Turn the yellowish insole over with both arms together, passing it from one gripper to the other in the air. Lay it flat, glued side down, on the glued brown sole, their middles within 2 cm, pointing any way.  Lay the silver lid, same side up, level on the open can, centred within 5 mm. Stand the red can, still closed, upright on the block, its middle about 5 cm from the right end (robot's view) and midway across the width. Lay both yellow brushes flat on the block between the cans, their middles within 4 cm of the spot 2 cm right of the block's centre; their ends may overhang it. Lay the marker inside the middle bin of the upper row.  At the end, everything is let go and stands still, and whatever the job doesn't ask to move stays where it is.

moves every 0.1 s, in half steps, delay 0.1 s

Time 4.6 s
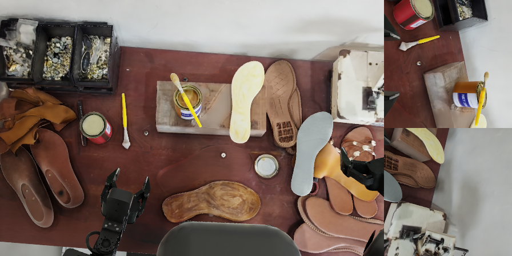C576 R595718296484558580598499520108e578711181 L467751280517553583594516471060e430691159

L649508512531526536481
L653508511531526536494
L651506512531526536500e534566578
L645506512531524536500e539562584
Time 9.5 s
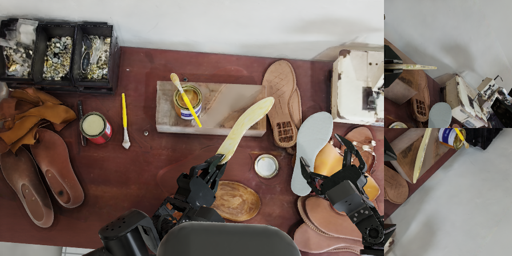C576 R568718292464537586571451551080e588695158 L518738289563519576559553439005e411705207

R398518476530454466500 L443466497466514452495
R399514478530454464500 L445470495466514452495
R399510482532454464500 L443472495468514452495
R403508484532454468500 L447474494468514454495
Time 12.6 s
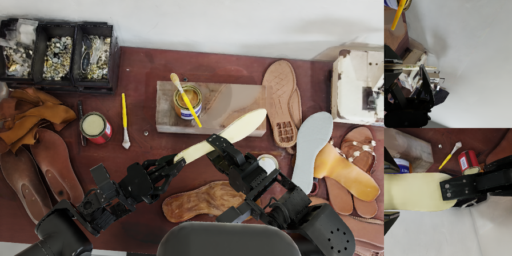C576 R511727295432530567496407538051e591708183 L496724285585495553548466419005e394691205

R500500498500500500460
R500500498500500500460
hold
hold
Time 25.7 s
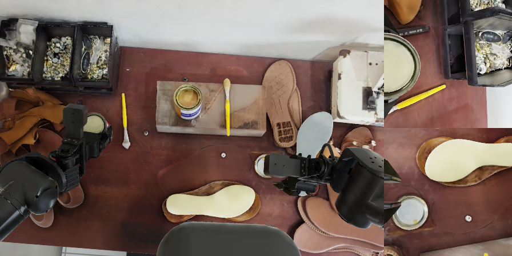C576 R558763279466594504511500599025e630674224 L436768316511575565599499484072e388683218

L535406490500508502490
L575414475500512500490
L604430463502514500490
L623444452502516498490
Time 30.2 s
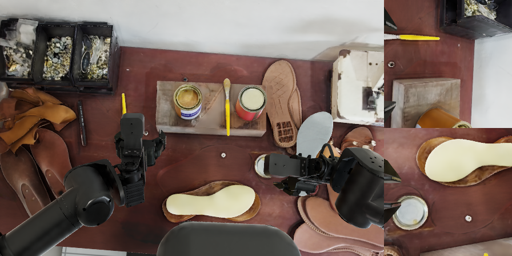C576 R558763279466594504511500599025e630674224 L467758310500573568600500500087e402699220

L432538533500488502500e503504490
L456524522502492502500e507506489
L471518512500494500500
L489508505
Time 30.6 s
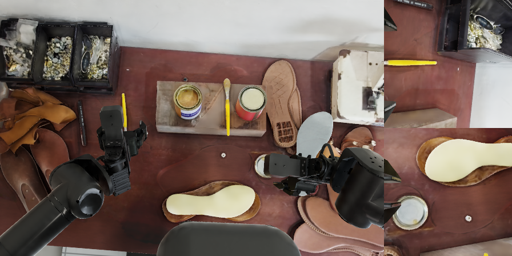C576 R558763279466594504511500599025e630674224 L455765316494572569600501508087e402699219

L496502502
hold
hold
L501514508500500500460
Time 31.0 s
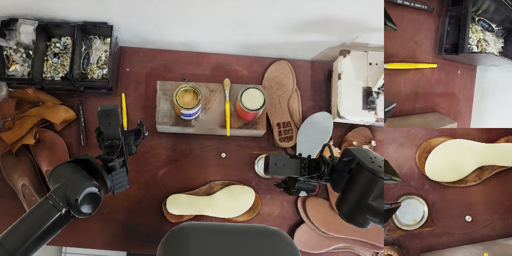C576 R558763279466594504511500599025e630674224 L454766316493573568600500509087e402699219

L500530516500498500460
L499546524500498500460
L498554531500500500472
L497542525500500500484
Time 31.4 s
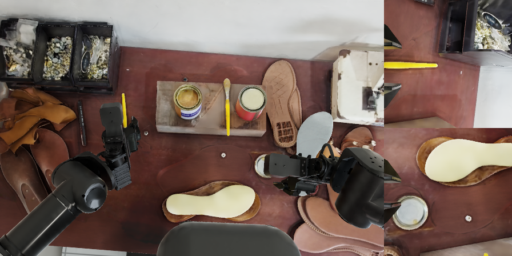C576 R558763279466594504511500599025e630674224 L454773320493573568600500510041e405702220

L498526516500500500493
L499512508
L500504502
hold
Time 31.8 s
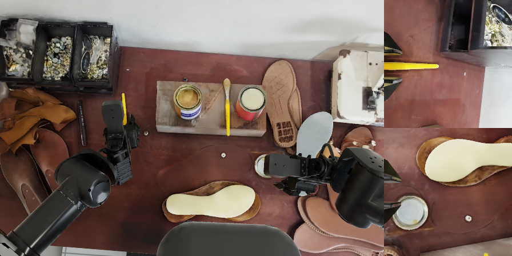C576 R558763279466594504511500599025e630674224 L453778323493573568600500510030e408703222

hold
L502500502500500500469
L502500502500500500469
L500500500500500500482
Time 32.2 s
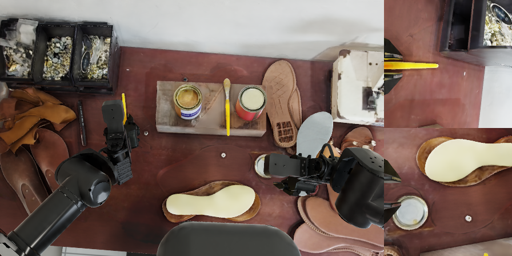C576 R558763279466594504511500599025e630674224 L453778323493573568600500510014e409704222

L500500500500500500491
L500500500500500500491
L500500500500500500491
L504482500
L510466499
L522434499
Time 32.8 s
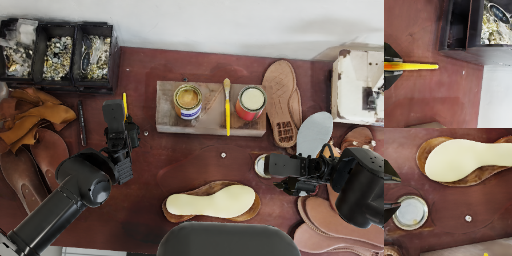C576 R558763279466594504511500599025e630674224 L454775323493573568600500510009e408703223

L532412498
L548392500502504500491
L561384501
L565398502e525514519
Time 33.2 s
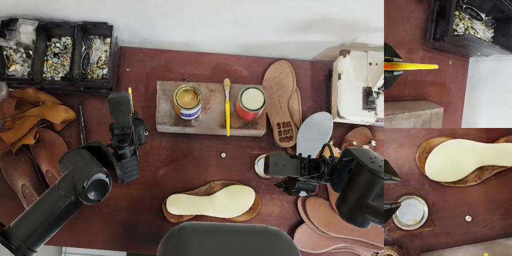C576 R558763279466594504511500599025e630674224 L461758321493573567600501509009e407702224

L567414502502504498491e537520520
L556438499
L545448503502504498491
L554454497
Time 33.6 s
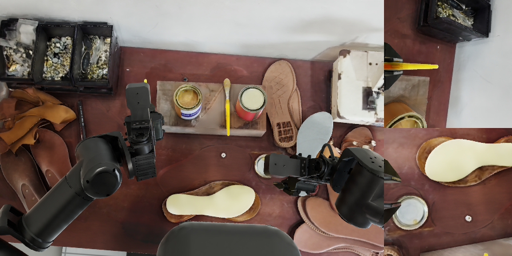C576 R558763279466594504511500599025e630674224 L473743321495573568600501507009e413705229

L564450496500504500491
L590456493500506498491
L604462493502506500491e594530527
L599484490500506500491e591526515
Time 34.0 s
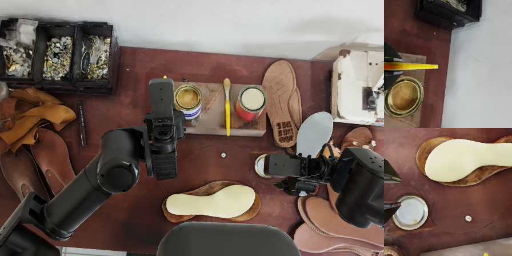C576 R558763279466594504511500599025e630674224 L488734320496573568600501505009e423708235

L584500492
L564512494498504500491
L556516495
L563534502
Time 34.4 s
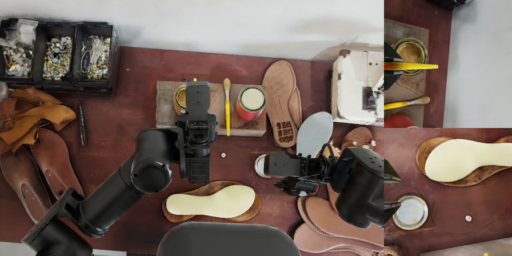C576 R558763279466594504511500599025e630674224 L504734318498574567600501502009e438712237

L579552504498504498491
L560574515496506500491
L534584530
L512578533
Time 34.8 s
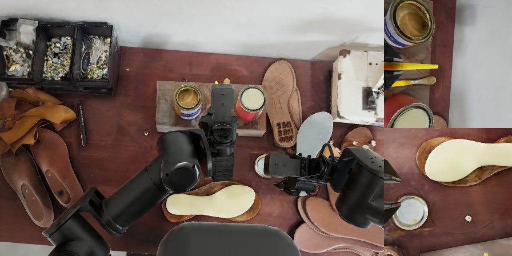C576 R558763279466594504511500599025e630674224 L517746321500574567600500499009e446712239

L505564528
L501544522
L500528514
L501512508e492494515
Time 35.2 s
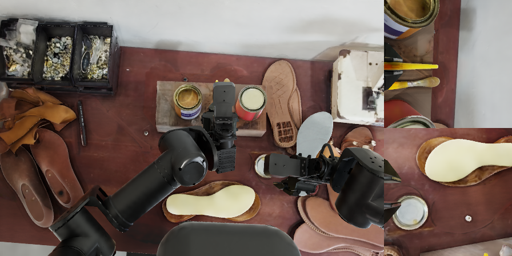C576 R558763279466594504511500599025e630674224 L518758326500575567600501499009e449712241

Le490494513
hold
hold
hold
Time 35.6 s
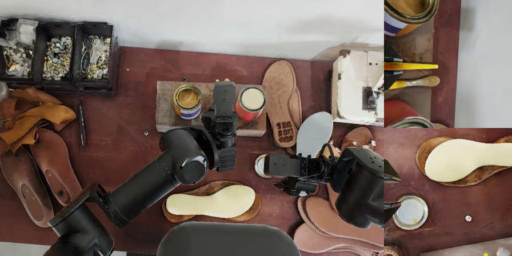C576 R558763279466594504511500599025e630674224 L518759327500575567600501499009e448711243

hold
R500500500500500500540 L500500498500500500514
R500500500500500500540 L500498498500500500513
R500500500500500500540 L501484492500500500510
R500500500500500500529 L502468484
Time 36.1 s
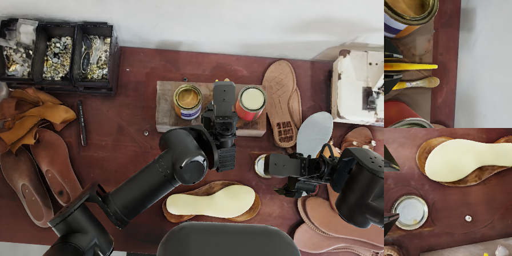C576 R558763279466594504511500599061e630674224 L518758326500575567600501499020e447711243

R500500500500500500517 L496442464e473500497
R500500500500500500507 L486422451500498498500e469500492
L459422443500498498500
L434434436498498498500
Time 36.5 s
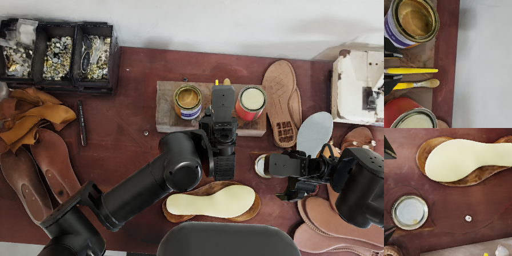C576 R558763279466594504511500599083e630674224 L515746319499575566600501501020e442711241

L402468442496494499500
L388492445496494499500
L374514455496494500500e405488419
L375520463496494499500e409478417
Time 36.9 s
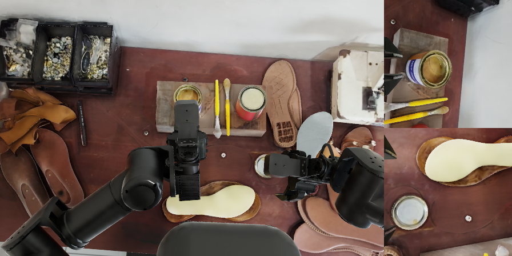C576 R558763279466594504511500599083e630674224 L495740307497577564600500504020e425710231

L372532474494492499500
L371536486496492500500
L371540496496492500500
L373544502494494501500
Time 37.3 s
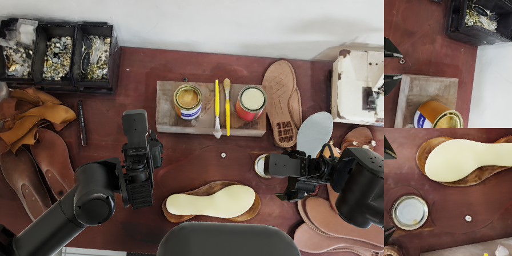C576 R558763279466594504511500599083e629674224 L469747303495579562600499508020e406702218

R496510513 L372548510494492503500e445450466
R491520523 L373550516494492503500e458456471
R481538539 L379550519496492500500
R476554547 L386548524496494500500
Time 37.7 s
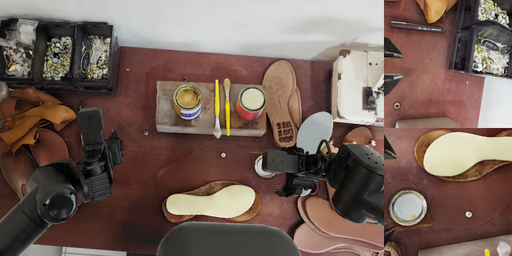C576 R557766283466594504511500599083e627676226 L444756306493581559599499513020e394692212

R476560535 L408542520496496502500
R480558521 L426532517496494502500
R487544508 L453522510
R492532499 L467514510
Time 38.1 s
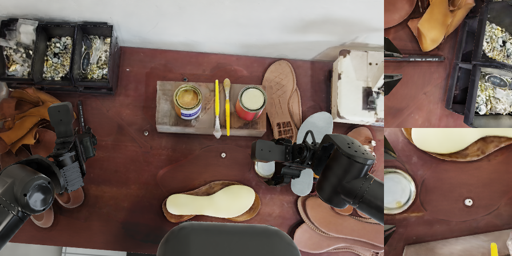C576 R553777290466594504511500599083e621683231 L427764310491582556599500516020e390687212

R496516497 L485506506
R498506496 L494500503
hold
hold
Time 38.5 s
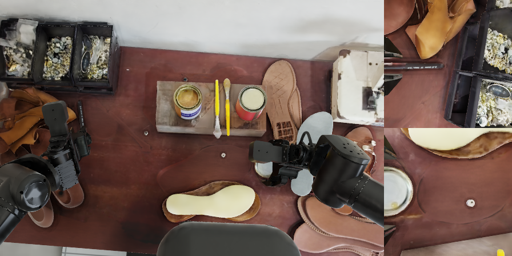C576 R552780290466594504511500599083e619685232 L424766311491582556599500516020e390686212

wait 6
R500500500500500500460
R500500500500500500460
R500500500500500500460
R500500500500500500460
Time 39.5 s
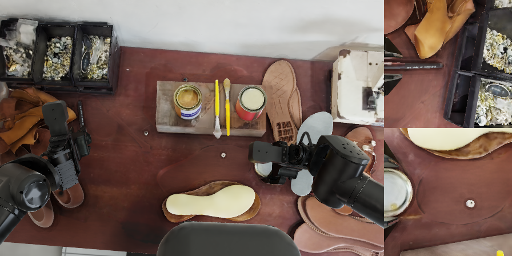C576 R552780289466594504511500599066e619685232 L424765311491582556599500516020e390686212

R500500500500500500460
R500500500500500500460
R500484500
R498466500
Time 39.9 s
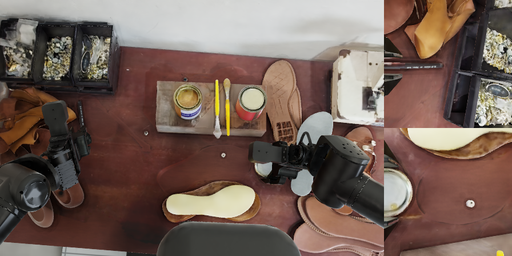C576 R552780289466594504511500599066e619685232 L424765311491582556599500516020e390686212

R482434504
R465412510
R438398518500504502490
R420396520500506502490
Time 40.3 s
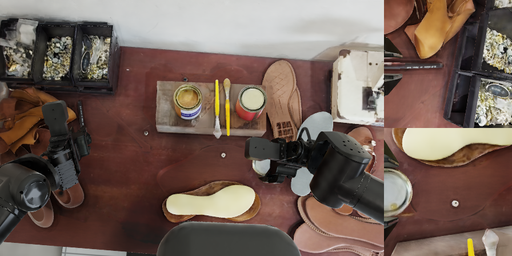C576 R548767289467594503512501599066e619683234 L424765311491582556599500516020e390686212

R406402540502504504490
R408412558500504504490e431516575
R413426581500504502490e420506583
R419438595500506502490
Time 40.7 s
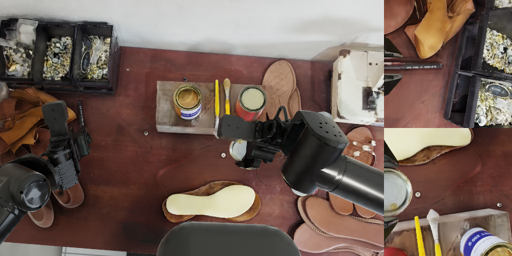C576 R530749298466594503516503599066e609684247 L424765311491582556599500516020e390686212

R432448599
R439458594500504500490
R452468581
R460474567500502500490
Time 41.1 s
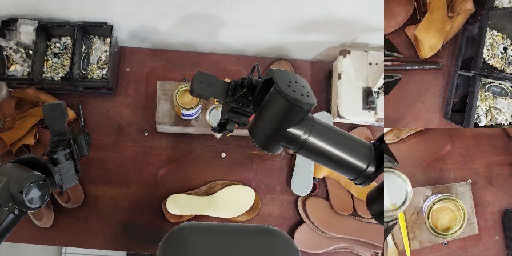C576 R516740316466594503519503598066e593681262 L424765311491582556599500516020e390686212

R476484547
R484488530
R494494513
R499496504
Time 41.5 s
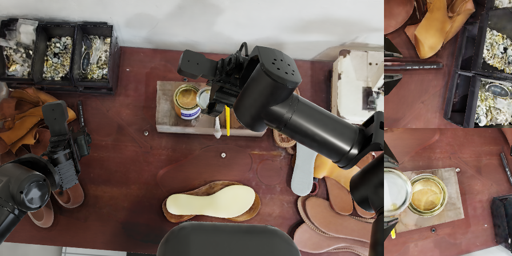C576 R511738325466594504520503598066e585678267 L424765311491582556599500516020e390686212

hold
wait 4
R486500504
R471502508
R449504510500502500490
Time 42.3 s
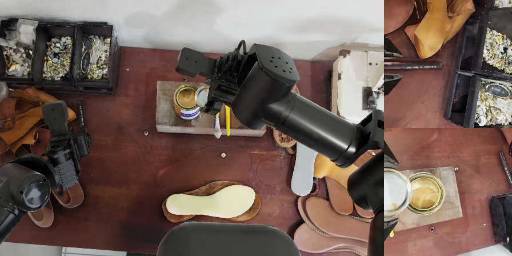C576 R509737325466594503520504598066e583678268 L424765311491582556599500516020e390686212

R437506514
R449516508
R468526506
R488528503
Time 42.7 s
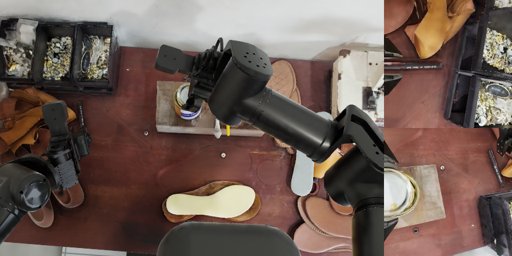C576 R499740328466594504521503598066e573678270 L424765311491582556599500516020e390686212

R494524499
R500514498
R500506498
hold
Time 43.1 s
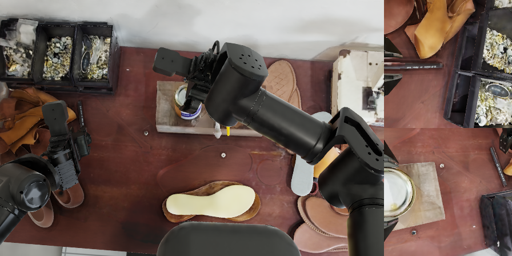C576 R498743328466594504521504598066e571679270 L424765311491582556599500516020e390686212

hold
R500502500502500500517 L500500500500500500507
R500502500502500500517 L500500500500500500507
R500502498500500500515 L500500500500500500505
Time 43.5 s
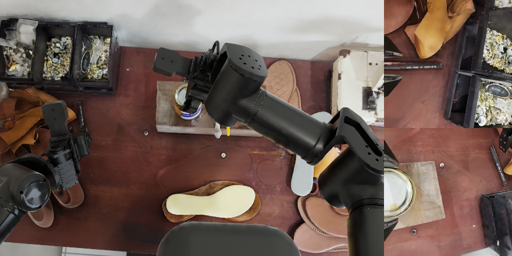C576 R498743328466594504521503598072e571679270 L424765311491582556599500516024e390686212

R500500500500500500505
R504484498
R508470497
R527452487
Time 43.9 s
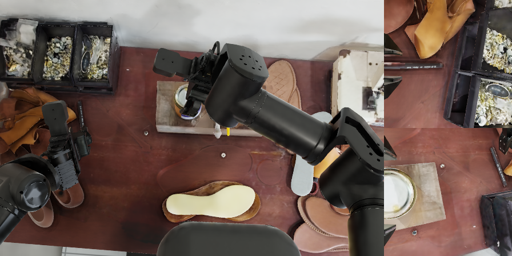C576 R498742327466594504521503598081e573679269 L424765311491582556599500516027e390686212

R545440474
R569446455
R585458439
R587470435 L499516508
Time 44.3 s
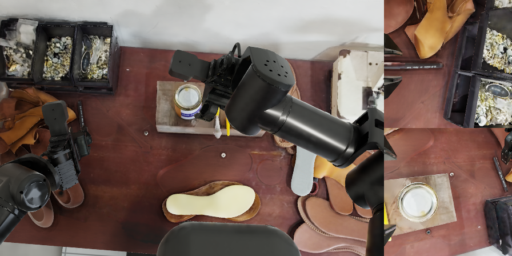C576 R510732320466594505521503598081e585677268 L424765311491582556599500516027e390687212

R577472438 L498532514
R562476450 L498548518
R551480459 L497558523500498500500
R535486472 L498546518
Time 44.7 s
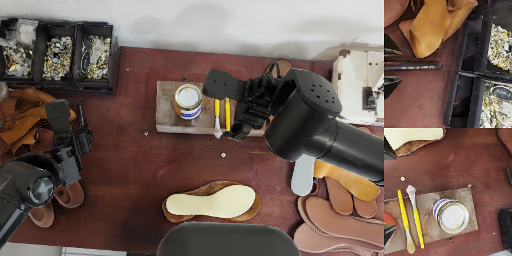C576 R525726309466594505521503598081e601676260 L423772315490582557599500516027e393690214

R522490483e527486489 L499532512
R509496491e514488496 L499514508
R504494501 L502506500
L502500500
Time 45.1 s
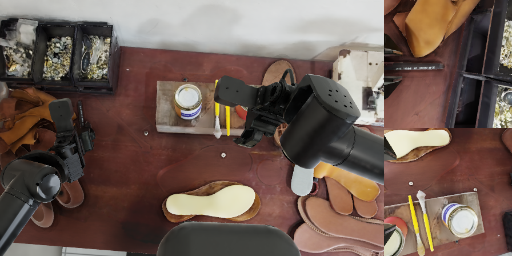C576 R529725305466594504521503598081e606675258 L423778317490582556599500517027e396694216

hold
hold
L502502500500500500472
L502502500500500500472
L500500500500500500484
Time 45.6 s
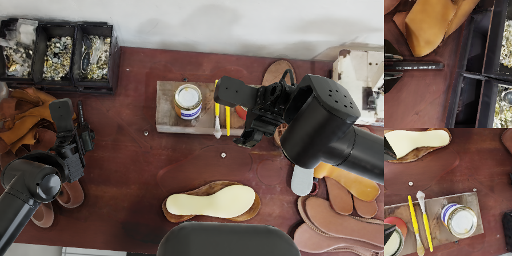C576 R529725305466594504521503598081e606674258 L423778317490582557599500517013e396694216

L500500500500500500490
L500500500500500500490
L498500500500500500490
L501482496
L505464491
L498432482500504500490
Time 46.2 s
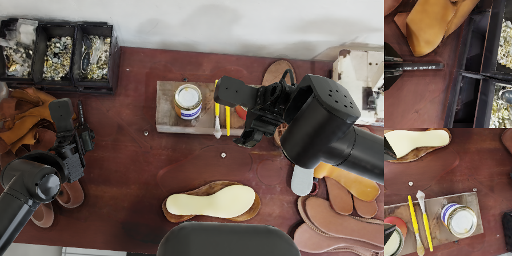C576 R529725305466594504521503598081e606674258 L424775316490582557598500517010e395692216

L489410473498506500490
L473398475500510502490
L467400476500512500490
L461416513500512502490e462426505
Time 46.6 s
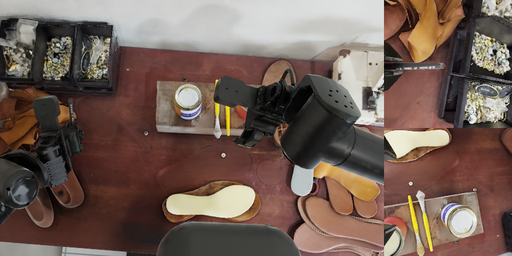C576 R529725305466594504521503598081e606674258 L421757312494582556599499512010e386680214

L462430551500514502490e482456530
L465446595502510500490
L465456625504508501490
L476472628502508500490
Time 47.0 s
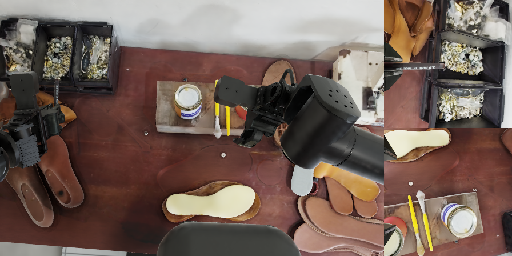C576 R529725305466594504521503598082e606674258 L414745323498583556600500503010e382671221

L482476629502506500490
L489482608502504500490
L493484590502504498490
L495492559
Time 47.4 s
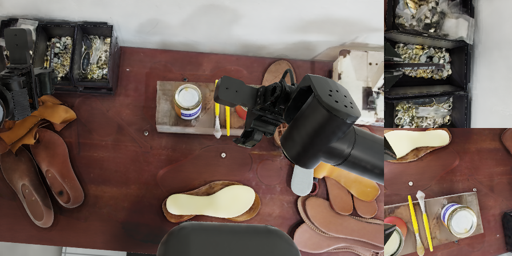C576 R529725305466594504521503598082e606674258 L410742346501583556600500498010e389677238

L497494539
L498498518
L501498506
hold
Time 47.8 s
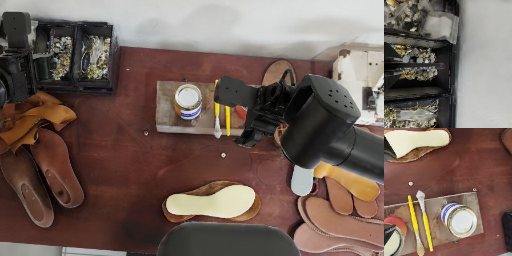C576 R529725305466594504521503598082e606674258 L409741353502582557600499498010e393678245

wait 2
L502518500
L502532500
L503546508
L502552518
